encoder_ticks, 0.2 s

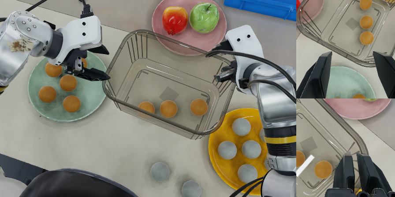R joints -72 -43 36 17 36 72 35, 396 -100 119, 43 40 -81, 67 -74 -1, 7. L joints -47 63 -15 -10 -28 59 -69, 310 130 157, 28 -64 -71, -91 -41 1, 51. Camera 68 -43 695, 35 12 -93, 33 -94 0
1228,1556,2455,2245,2462,2870,2446,7,1517,2765,1881,1933,1724,2719,1268,51

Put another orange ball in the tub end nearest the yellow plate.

1228,1556,2455,2245,2461,2870,2446,0,1633,2808,1962,1958,1710,2630,1245,52
